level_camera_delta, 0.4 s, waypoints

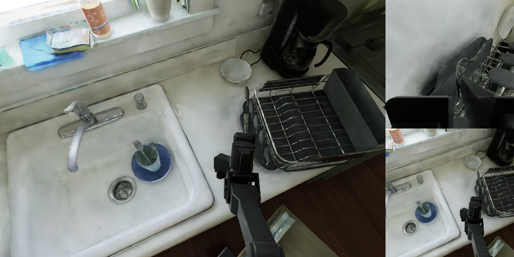R 178 679 268, 33 63 70, -2 -74 68, 4. Camera 750, 0 88 47, 100 0 0

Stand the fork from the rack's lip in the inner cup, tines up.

R376411453468477506496
